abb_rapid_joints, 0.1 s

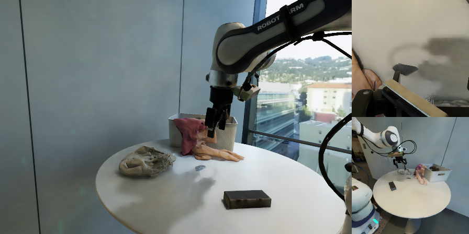R joints -3 -34 -1 -142 -8 118 -13, 411 -54 180, 14 -10 -99, -21 97 -13, 88. Camera 32 486 331, 73 -66 -15, -67 -74 4
MoveAbsJ [-2.8,-33.6,-1.1,-142.1,-8.3,117.9,-13.3], vmax, fine, tool0;
g_MoveTo 87.6;

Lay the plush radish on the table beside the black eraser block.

MoveAbsJ [-4.2,-28.2,-3.4,-136.8,-10.6,118.3,-17.5], vmax, fine, tool0;
